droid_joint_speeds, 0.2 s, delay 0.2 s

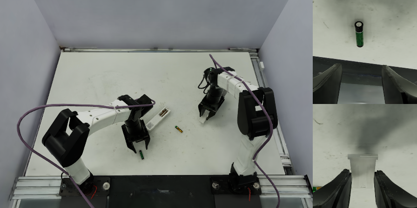R joints 12 114 81 -63 -1 48, 309 -215 44, -8 0 -100, -60 -80 5, 22. L joints -43 98 64 -60 11 -62, 148 85 61, -18 -8 -98, 33 -94 2, 44. Camera -159 13 945, 51 0 -86, -1 -100 -1

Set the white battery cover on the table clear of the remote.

[0.00, 0.03, -0.10, 0.15, 0.01, 0.05, 0.95, 0.00, 0.00, 0.02, -0.02, 0.00, -0.01, 0.52]
